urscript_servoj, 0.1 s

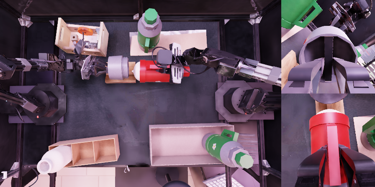R joints -27 -8 33 34 32 -51, 142 -75 157, 1 65 -76, 100 -2 -1, 14. L joints 53 12 62 59 -80 -64, 146 125 139, -3 -100 0, -66 2 75, 13. Camera -13 -3 857, 7 0 -100, -2 -100 0
servoj([-0.4743, -0.1332, 0.5765, 0.5926, 0.5544, -0.8864]) # right
rq_move(191) # right
servoj([0.9263, 0.2042, 1.0809, 1.0230, -1.4004, -1.1209]) # left
rq_move(199) # left

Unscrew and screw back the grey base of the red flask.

servoj([-0.4412, -0.2011, 0.5405, 0.4967, 0.6117, -0.7801]) # right
rq_move(255) # right
servoj([0.8871, 0.1162, 1.1090, 0.9996, -1.3683, -1.2194]) # left
rq_move(255) # left
